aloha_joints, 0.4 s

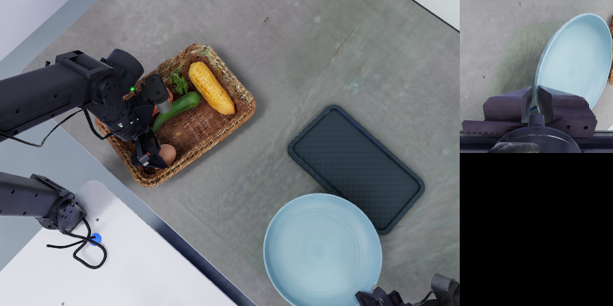R joints 1 81 55 -57 -30 11, 245 -209 120, 7 56 -83, 13 82 56, 5. L joints 11 85 41 -50 36 36, 211 238 47, 2 -59 -81, 40 75 -53, 56. Camera 165 15 781, 19 15 -97, 65 -76 0
[0.189, 1.485, 0.712, -0.881, 0.637, 0.635, 0.64, 0.010, 1.416, 0.954, -1.001, -0.526, 0.200, 0.06]

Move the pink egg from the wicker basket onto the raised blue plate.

[0.184, 1.491, 0.705, -0.864, 0.638, 0.624, 0.00, 0.009, 1.416, 0.954, -1.001, -0.526, 0.200, 0.00]
